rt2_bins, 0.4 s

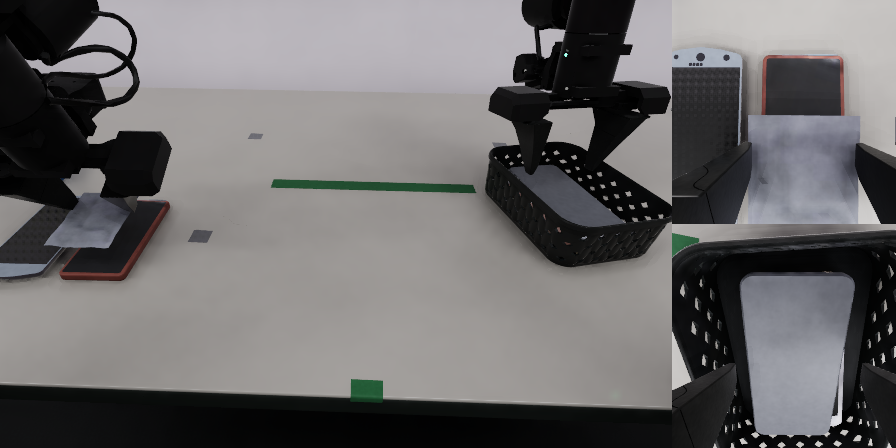R 355 -258 69, -14 -3 -99, 17 -99 0, 79. L 265 271 57, 41 1 -91, 0 -100 -1, 63. Camera -100 10 302, 81 1 -59, 2 -100 1

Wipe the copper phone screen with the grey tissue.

0 128 128 128 128 128 128 0 164 136 128 128 133 129 68
